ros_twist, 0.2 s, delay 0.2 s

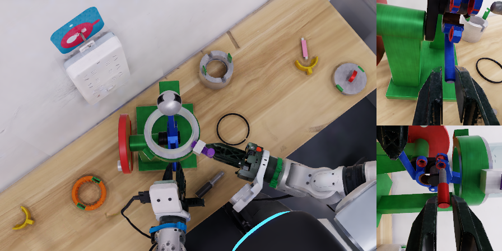R 221 -61 150, 82 58 0, 3 -6 100, 11. L 239 9 98, 75 -59 -32, -56 -81 17, 10. Camera 127 59 1050, 17 -12 -98, -60 -80 0

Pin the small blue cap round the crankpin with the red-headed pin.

right_twist: {linear: {x: 0.007, y: 0.011, z: 0.000}, angular: {x: 0.00, y: 0.06, z: 0.03}}
right_gripper: {position: 0.000}
left_twist: {linear: {x: -0.007, y: 0.006, z: 0.040}, angular: {x: 0.28, y: 0.43, z: 0.01}}
left_gripper: {position: 0.000}
